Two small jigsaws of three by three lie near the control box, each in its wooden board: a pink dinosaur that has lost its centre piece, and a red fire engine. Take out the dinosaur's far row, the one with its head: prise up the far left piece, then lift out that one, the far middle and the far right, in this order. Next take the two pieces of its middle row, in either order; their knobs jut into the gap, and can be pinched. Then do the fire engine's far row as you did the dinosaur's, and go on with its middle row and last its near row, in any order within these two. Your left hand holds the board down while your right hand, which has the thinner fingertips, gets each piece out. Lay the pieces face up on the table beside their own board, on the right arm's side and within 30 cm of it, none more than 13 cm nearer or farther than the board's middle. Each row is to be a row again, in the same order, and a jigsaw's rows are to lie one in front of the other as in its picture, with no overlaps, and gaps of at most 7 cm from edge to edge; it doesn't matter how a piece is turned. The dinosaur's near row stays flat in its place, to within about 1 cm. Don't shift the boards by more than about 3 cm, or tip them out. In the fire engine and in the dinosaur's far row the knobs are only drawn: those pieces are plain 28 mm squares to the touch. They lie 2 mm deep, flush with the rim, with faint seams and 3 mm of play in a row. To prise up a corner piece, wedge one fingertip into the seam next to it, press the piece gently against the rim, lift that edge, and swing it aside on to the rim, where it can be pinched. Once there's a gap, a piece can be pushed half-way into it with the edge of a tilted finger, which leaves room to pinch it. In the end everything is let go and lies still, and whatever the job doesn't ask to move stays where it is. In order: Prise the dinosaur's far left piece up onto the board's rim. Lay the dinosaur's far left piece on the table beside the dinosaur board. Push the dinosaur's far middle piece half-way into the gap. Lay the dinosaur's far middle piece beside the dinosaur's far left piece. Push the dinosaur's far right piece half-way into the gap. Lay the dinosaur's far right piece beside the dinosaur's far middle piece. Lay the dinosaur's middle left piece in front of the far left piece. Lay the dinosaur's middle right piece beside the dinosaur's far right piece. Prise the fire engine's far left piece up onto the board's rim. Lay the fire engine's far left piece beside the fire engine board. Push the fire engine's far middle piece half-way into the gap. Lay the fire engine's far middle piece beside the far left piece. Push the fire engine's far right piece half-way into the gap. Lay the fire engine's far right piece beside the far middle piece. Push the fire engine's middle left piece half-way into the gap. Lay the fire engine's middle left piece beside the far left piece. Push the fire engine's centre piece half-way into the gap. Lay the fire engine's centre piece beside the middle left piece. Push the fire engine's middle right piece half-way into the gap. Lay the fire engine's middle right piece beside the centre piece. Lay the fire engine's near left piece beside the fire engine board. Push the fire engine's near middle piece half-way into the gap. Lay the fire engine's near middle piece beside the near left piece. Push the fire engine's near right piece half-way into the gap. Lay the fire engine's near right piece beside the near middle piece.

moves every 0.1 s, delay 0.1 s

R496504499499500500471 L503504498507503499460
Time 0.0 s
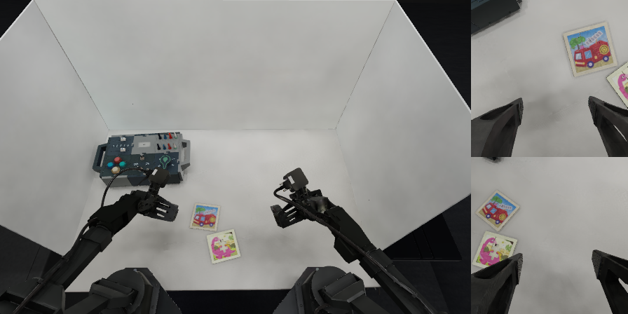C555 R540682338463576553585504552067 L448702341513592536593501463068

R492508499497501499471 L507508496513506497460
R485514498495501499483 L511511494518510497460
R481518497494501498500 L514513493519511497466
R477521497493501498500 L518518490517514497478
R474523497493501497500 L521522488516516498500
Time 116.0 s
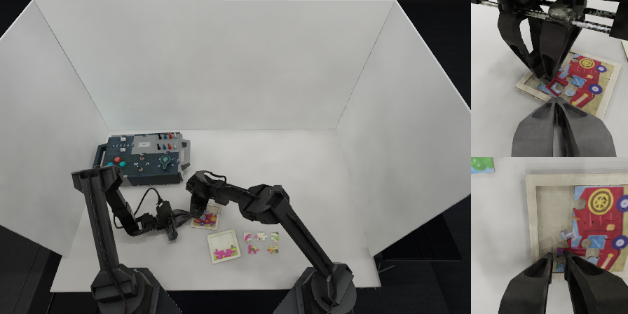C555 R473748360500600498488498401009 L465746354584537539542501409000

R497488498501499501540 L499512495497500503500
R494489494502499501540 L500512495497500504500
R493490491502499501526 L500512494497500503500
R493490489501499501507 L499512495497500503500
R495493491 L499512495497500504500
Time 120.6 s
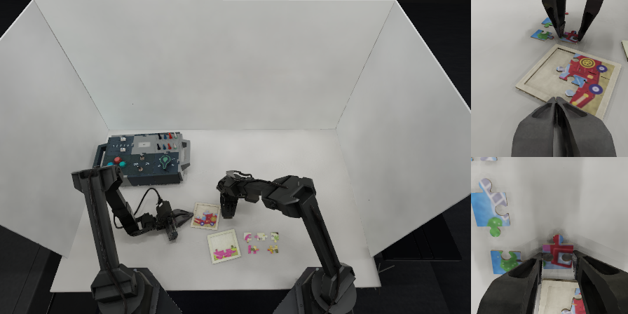C555 R499748360500600499501499400027 L465746354584537539542501409000

R504504503 L499512495497500503500
R504502502 L499512495497500503500
R504502502 L500512494496500504500
R504502503 L500512494496500504500
R504502503 L499512495497500503500
R504502503 L499512495497500503500
R504502503 L500512494496500504500
R504502503 L500512494496500504500
R504500503500500500514 L499512495497500503500
R504499503500500500512 L499512495497500503500
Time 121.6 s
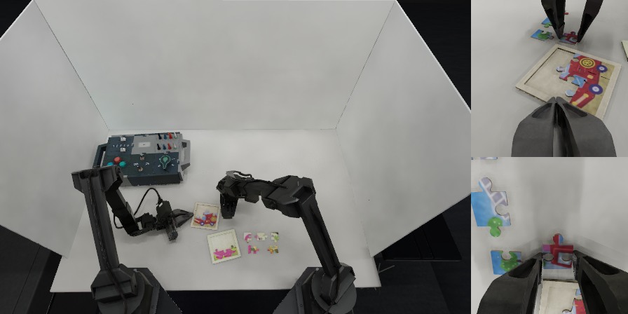C555 R499749360499600500501500400029 L465746354584537539542501409000

R504492502500500500507 L500512494496500504500
R503484501 L500512494496500504500
R489482496500502500500 L499512495497500503500
R473481494501504500500 L499512495497500503500
R463483491501504501500 L500512494496500504500
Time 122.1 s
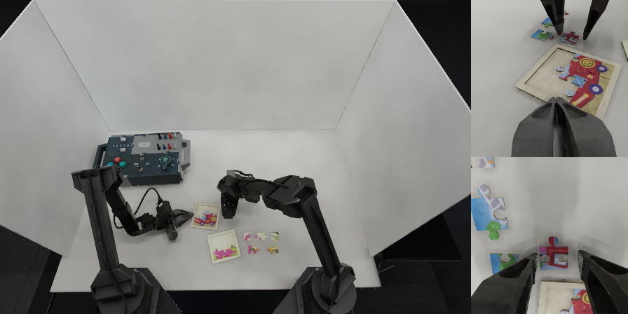C555 R499747359501600498498498400038 L465746354584537539542501409000

R457489490502504501500 L500512494496500504500
R458496491502505501500 L499512495497500503500
R465500493501505501500 L499512495497500503500
R472502495501503501472 L500512494496500504500
R478504497501503501472 L500512494496500504500
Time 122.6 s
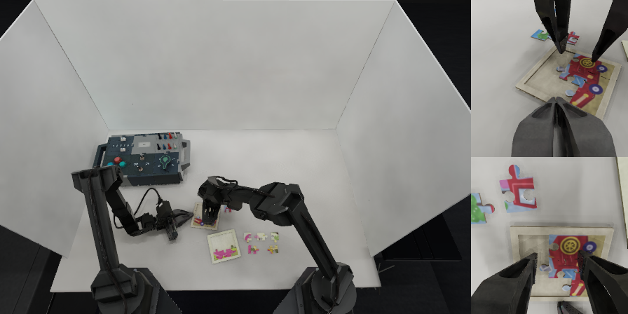C555 R484745353501600499492499400038 L465746354584537539542501409000

R485505501501502501484 L499512495497500503500
R492506503 L499512495497500503500
R497502510 L500512494496500504500
R500499515 L500512494496500504500
R502499519 L499512495497500503500
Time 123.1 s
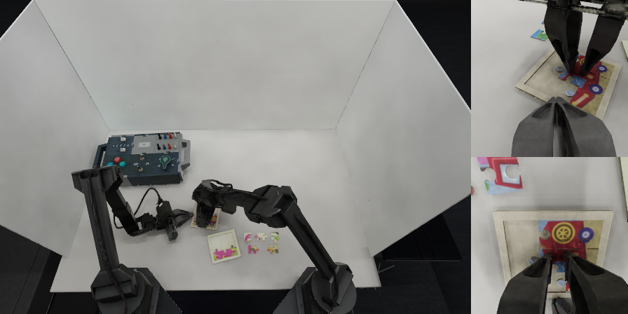C555 R479748351500600499490499401010 L465746354584537539542501409000

R505500523 L499512495497500503500
R507500522 L500512494497500503500
R507500520 L500512494497500503500
R506494515 L500512495497500504500
R505488512 L500512495497500504500
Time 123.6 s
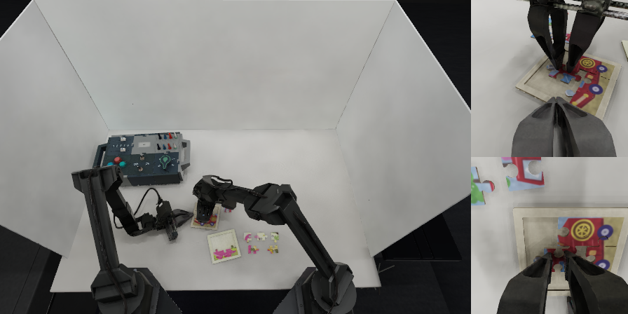C555 R479748356500600499490499401010 L465746354584537539542501409000

R503487511 L499512495497500504500
R501486511 L499512495497500504500
R497488505502500501539 L500512494496500504500
R493489501502500502539 L500512494496500504500
R491489499502500502525 L499512495497500503500
